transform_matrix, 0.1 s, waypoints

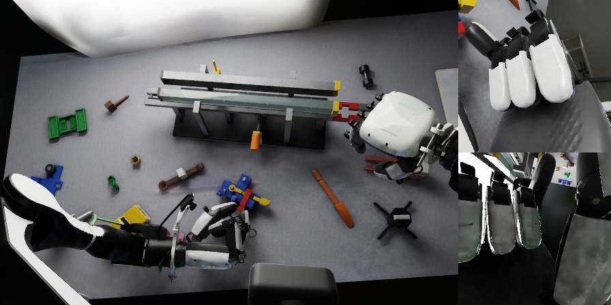R 343 -138 168, -45 54 -71, -73 -69 -5, 29, tips 48 100 69, 50 47 74, 23 76 8, 36 74 -7, 49 74 -22. L 254 99 42, 62 -40 -67, -45 -89 11, 10, tips 27 -96 61, 26 -59 64, 13 -81 3, 28 -79 -10, 44 -78 -23. Camera 142 22 852, 28 12 -95, 7 -99 -11
right matrix: 0.518 -0.726 -0.452 0.343 -0.493 -0.686 0.536 -0.138 -0.699 -0.055 -0.713 0.168; gripper: 0.029; thumb: 0.048 0.100 0.069; index: 0.050 0.047 0.074; middle: 0.023 0.076 0.008; ring: 0.036 0.074 -0.007; little: 0.049 0.074 -0.022
left matrix: 0.639 -0.450 0.624 0.254 -0.232 -0.886 -0.401 0.099 0.733 0.112 -0.671 0.042; gripper: 0.010; thumb: 0.027 -0.096 0.061; index: 0.026 -0.059 0.064; middle: 0.013 -0.081 0.003; ring: 0.028 -0.079 -0.010; little: 0.044 -0.078 -0.023

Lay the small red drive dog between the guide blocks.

right matrix: 0.521 -0.722 -0.455 0.343 -0.490 -0.689 0.534 -0.138 -0.699 -0.055 -0.713 0.168; gripper: 0.035; thumb: 0.048 0.099 0.069; index: 0.050 0.048 0.074
left matrix: 0.639 -0.446 0.626 0.252 -0.228 -0.888 -0.400 0.099 0.734 0.113 -0.669 0.037; gripper: 0.000; thumb: 0.027 -0.097 0.061
